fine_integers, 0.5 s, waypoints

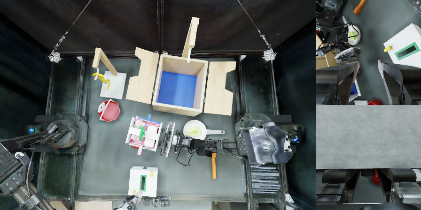R 1 61 155, 24 96 15, 97 -24 -1, 22. L -215 80 252, 40 -56 -73, -58 45 -67, 30. Camera -1 1 881, 17 2 -98, 0 -100 -2
51,6118,15479,-12612,-9801,-14602,2170,-21465,7966,25206,-11286,25489,-10862,2964

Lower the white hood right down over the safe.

53,6119,15478,-12609,-9809,-14589,0,-24625,10043,19766,-18910,25158,-15020,2992
